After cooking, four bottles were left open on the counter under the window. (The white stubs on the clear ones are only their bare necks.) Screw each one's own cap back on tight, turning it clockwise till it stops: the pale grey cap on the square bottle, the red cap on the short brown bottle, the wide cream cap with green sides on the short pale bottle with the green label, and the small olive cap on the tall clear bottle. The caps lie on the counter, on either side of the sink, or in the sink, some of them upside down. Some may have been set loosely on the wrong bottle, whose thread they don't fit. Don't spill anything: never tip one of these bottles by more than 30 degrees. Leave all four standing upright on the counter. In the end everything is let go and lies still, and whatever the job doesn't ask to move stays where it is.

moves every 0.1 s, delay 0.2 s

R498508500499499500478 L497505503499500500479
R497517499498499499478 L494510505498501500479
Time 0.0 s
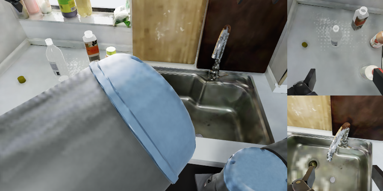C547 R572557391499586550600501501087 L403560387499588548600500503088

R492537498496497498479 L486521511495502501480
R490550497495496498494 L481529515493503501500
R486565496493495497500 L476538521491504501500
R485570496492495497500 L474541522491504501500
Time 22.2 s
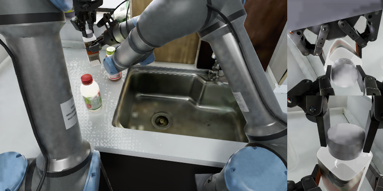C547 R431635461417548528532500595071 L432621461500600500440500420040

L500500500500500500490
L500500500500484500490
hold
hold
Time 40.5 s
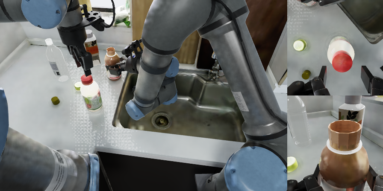C547 R459640433421535551555500584066 L445614386500600500564500423057

L500521500
L500514500
L500510500
L500505500500500500460
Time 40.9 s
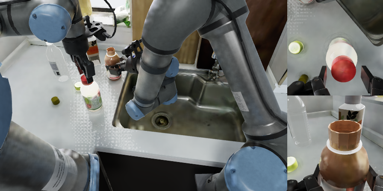C547 R459640433421535551555500584066 L445622386500600500564500423057

L500503500500500500460
L500501500500500500460
L500500501500500500460
L500500500500500500460
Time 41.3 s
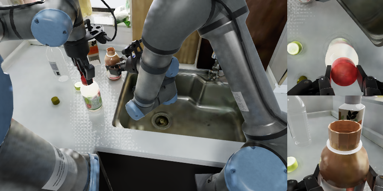C547 R459640433421535551555500584066 L445623386500600500564500423041

L500500500500500500460
L500497500
L500494500
L500487500
L500481501
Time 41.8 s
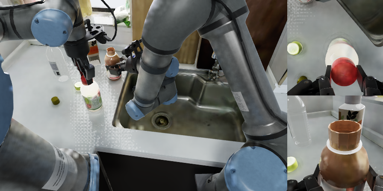C547 R459640433421535551555500584066 L445623386500600500564500423041

L501475502
L501473503
L505473513500496500490
L509474522500492500490
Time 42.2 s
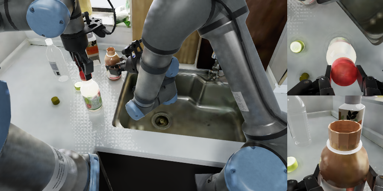C547 R459640433421535551555500584066 L445615387500600500564500423041

L517481542500485500490
L521487553500481500490
L526496565500477500490
L527500567500476500490
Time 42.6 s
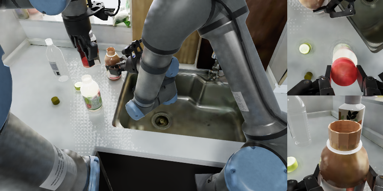C547 R459640433421535551555500584066 L449608399500600500575500434041

L526507565500477500490
L524511561500479500490
L518516546500484500490
L514518534500488500490
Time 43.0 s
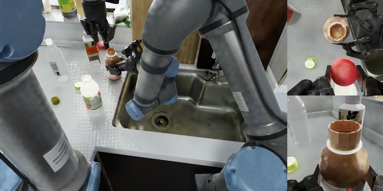C547 R459640433421535551555500584066 L458610422500600500591500458041

L507517516500494500490
L504515509
L501511502
L500509501
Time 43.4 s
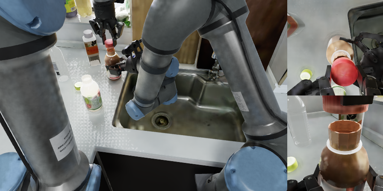C547 R459640433421535551555500584066 L462615431500600500595500468041

L500504500
hold
hold
hold
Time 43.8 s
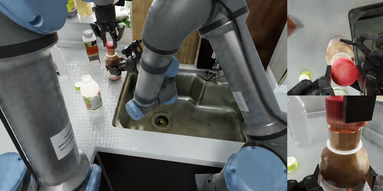C547 R459640433421535551555500584066 L462617431500600500595500468041

L499501500
L498501500
L498504500
L499505501
L500508501
L500509500
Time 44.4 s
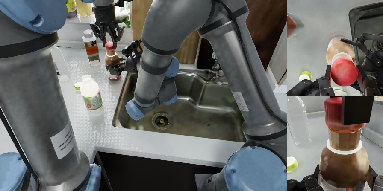C547 R459640433421535551555500584066 L461618431500600500595500468041

L500509500
L500507500
L500504501
hold
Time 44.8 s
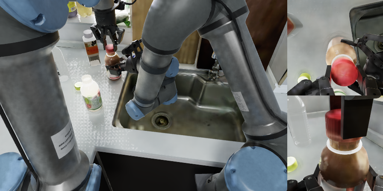C547 R459640433421535551555500584066 L461622431500600500595500468041

hold
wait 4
L500501500500505500490
L500501500500509500490
L500501500500519500490
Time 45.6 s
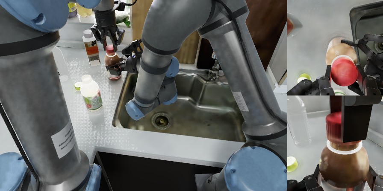C547 R459640433421535551555500584066 L461622431500600500594500467041

L499501500500526500490
L499501500500532500490
L500501501500532500490
L500501500500532500490
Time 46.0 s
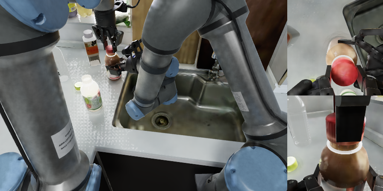C547 R459640433421535551555500584066 L461622432500600500584500445041

L500501500500532500490
L500501500500532500490
L500501500499531500490
L500501500499531500490
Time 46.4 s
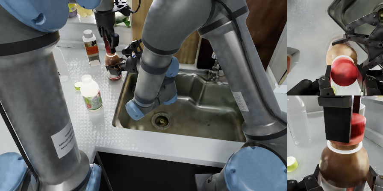C547 R459640433421535551555500584067 L461622432500600500551500414041

L499501500499531500490
L500501501500532500490
L500501501500532500490
L500501501500532500490
